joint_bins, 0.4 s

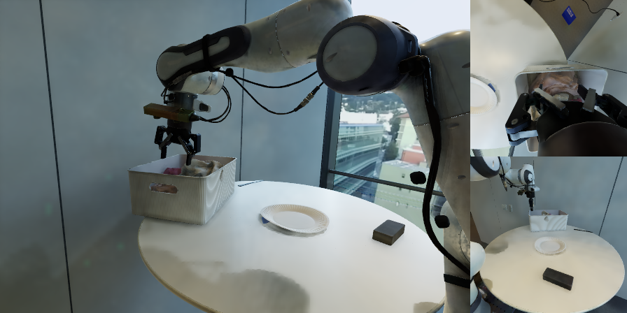R joints 23 23 -16 -77 7 109 64, 710 134 194, 15 5 -99, 84 53 16, 87. Camera 35 477 339, 74 -65 -16, -66 -75 3

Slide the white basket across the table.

129 129 128 129 128 128 128 254
